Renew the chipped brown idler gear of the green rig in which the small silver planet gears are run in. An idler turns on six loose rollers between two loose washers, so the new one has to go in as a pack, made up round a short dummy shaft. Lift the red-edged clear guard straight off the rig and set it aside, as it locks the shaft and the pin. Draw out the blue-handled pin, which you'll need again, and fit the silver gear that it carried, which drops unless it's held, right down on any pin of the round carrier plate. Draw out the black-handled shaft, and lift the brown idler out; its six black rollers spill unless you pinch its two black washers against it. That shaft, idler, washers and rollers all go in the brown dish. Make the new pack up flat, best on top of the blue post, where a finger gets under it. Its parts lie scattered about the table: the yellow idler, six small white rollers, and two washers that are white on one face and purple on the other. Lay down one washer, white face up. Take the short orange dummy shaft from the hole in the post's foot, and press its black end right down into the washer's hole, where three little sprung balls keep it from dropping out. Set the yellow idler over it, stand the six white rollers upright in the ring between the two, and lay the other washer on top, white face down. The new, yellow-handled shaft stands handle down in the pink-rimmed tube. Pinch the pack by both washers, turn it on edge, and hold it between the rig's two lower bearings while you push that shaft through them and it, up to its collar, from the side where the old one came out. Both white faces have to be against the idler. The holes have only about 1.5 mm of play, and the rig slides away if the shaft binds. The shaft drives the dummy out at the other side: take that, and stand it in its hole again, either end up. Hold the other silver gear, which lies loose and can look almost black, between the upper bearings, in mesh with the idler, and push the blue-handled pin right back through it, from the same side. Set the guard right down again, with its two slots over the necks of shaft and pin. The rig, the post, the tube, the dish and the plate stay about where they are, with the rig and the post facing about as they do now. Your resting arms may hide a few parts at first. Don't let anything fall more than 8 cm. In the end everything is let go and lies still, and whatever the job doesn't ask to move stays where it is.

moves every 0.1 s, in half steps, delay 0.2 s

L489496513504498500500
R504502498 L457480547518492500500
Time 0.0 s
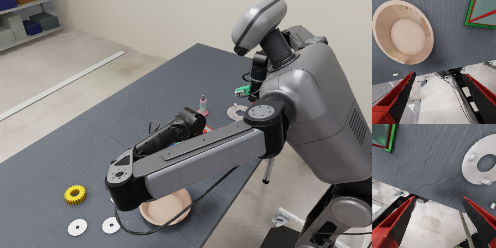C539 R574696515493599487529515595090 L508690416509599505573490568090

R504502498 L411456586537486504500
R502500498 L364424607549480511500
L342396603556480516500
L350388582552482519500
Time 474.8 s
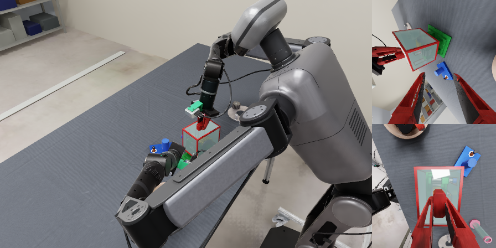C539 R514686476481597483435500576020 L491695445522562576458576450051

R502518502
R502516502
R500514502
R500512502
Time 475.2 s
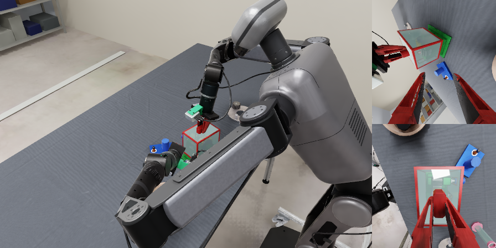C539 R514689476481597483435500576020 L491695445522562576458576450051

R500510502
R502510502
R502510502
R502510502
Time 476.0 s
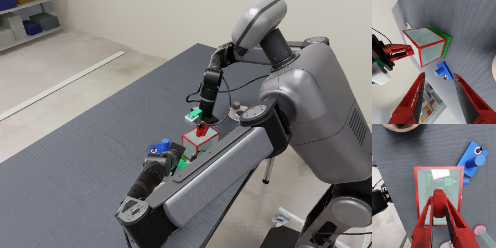C539 R514693476481597483435500576020 L491695445522562576458576450051

R502506502
R500506502
R500506502
R502506502
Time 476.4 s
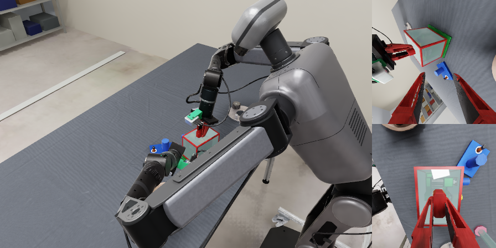C539 R514695476481597483435500576020 L491695445522562576458576450051

R502506502
R502506502
R502506502
R502504502
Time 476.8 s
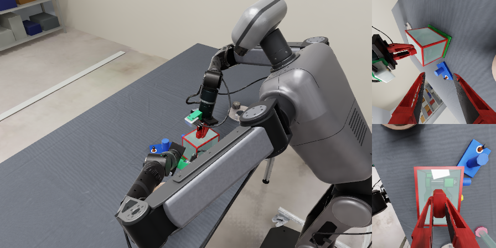C539 R514696476481597483435500576020 L491695445522562576458576450051

R502504500
hold
hold
hold
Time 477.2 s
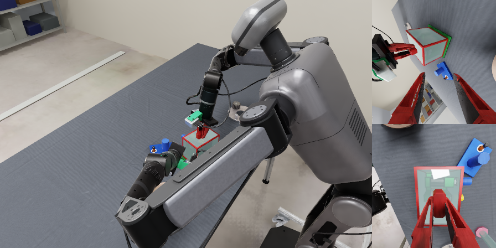C539 R514696476481597483435500576020 L491695445522562576458576450051

hold
R500502500500502500525
R500500500500502500525
R502500500500500500520
R504502500
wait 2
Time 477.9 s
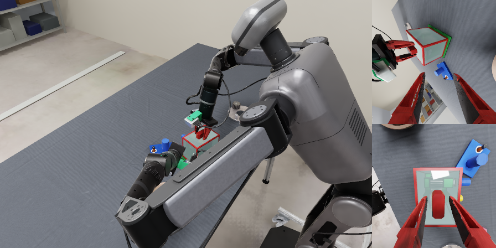C539 R514696476480597484435499576044 L491695445522562576458576450051

hold
R502488502
R504476504
R502468504
R500466504
R502468504
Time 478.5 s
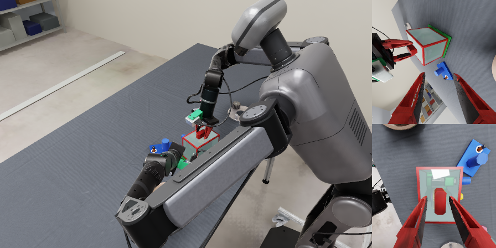C539 R515693476480597483435500576044 L491695445522562576458576450051

R502468504
R502468504
R502474504500500498500
R500480504
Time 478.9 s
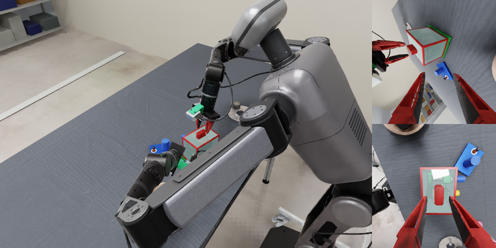C539 R516688476480597483435500576044 L491695445522562576458576450051

R498484504
R498490502
R498496502
hold
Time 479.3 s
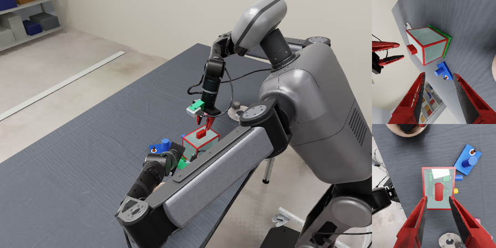C539 R516684477481597483435501576044 L491695445522562576458576450051

hold
hold
hold
hold
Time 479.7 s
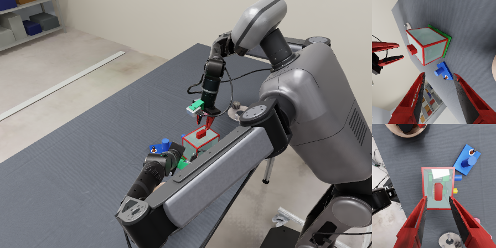C539 R516684477481597483435501576044 L491695445522562576458576450051

hold
hold
hold
hold
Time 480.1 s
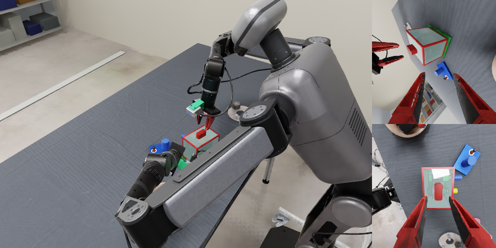C539 R516684477481597483435501576044 L491695445522562576458576450051

hold
hold
hold
hold
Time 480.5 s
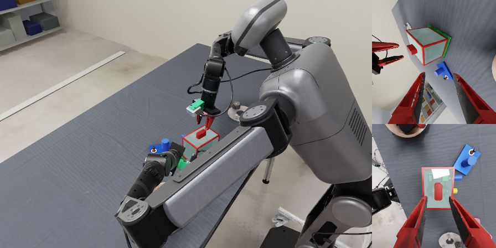C539 R516684477481597483435501576044 L491695445522562576458576450051

done
